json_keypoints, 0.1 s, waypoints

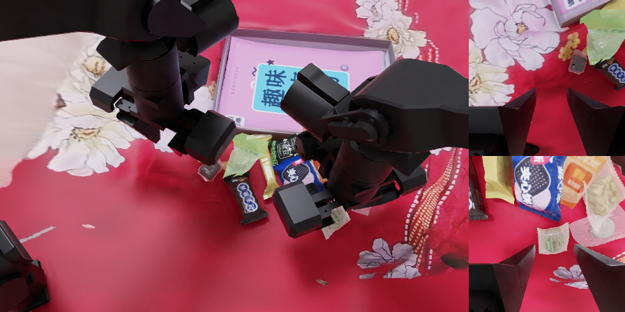R 166 -103 38, -1 -2 -100, 50 -87 2, 51. L 215 145 80, -3 3 -100, -37 -93 -2, 39. Camera -50 10 549, 48 7 -87, 15 -99 0
{"right": {"points": [167.0, -99.7, 157.7, 148.1, -71.6, 37.1, 183.6, -133.7, 38.3]}, "left": {"points": [218.4, 141.8, 199.6, 203.7, 118.2, 79.3, 225.3, 172.7, 80.2]}}

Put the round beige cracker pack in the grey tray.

{"right": {"points": [166.5, -98.8, 152.5, 147.4, -70.3, 32.0, 181.9, -133.5, 33.1]}, "left": {"points": [218.5, 141.5, 200.0, 204.3, 117.8, 79.7, 225.8, 172.0, 80.6]}}
